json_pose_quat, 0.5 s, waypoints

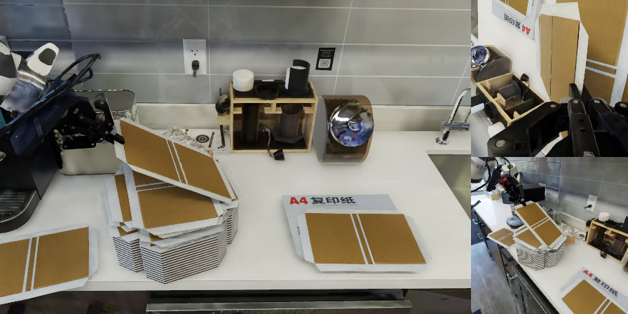R 528 27 314, 27 -65 -71, -26 66 -70, 4. Camera -106 -212 777, 79 1 -62, 3 -100 2
{"arm": {"position": [0.528, 0.027, 0.314], "rotation": [0.076, -0.176, 0.909, -0.370], "gripper": 0.004}}

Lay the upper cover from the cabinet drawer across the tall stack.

{"arm": {"position": [0.517, 0.072, 0.208], "rotation": [0.069, -0.178, 0.913, -0.360], "gripper": 0.000}}
